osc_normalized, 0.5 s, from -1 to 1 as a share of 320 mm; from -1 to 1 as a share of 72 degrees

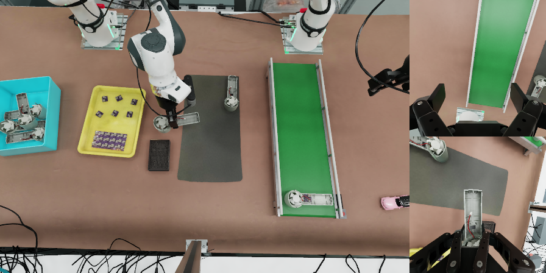R 528 -94 162, 27 9 -96, 95 17 28, 42. L 551 508 466, -4 5 -100, 12 -99 -6, 89. Camera 885 23 1039, -32 0 -95, -2 100 1

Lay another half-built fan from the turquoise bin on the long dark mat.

[-0.043, 0.185, -0.207, -0.001, 0.000, 0.004, 0.96, 0.000, 0.000, 0.000, 0.000, 0.000, 0.000, -1.00]
